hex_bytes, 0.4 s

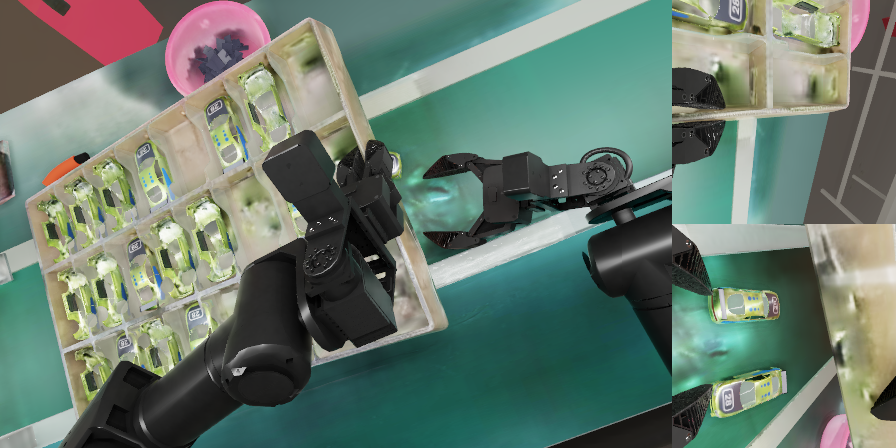R 63 658 102, -80 60 1, 2 0 100, 87. L -21 522 159, 3 67 74, 91 -33 27, 8. Camera 727, -12 99 11, 99 12 0

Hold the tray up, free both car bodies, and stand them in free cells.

8F15E2A7C92D8BE721392800800800800800800FFF
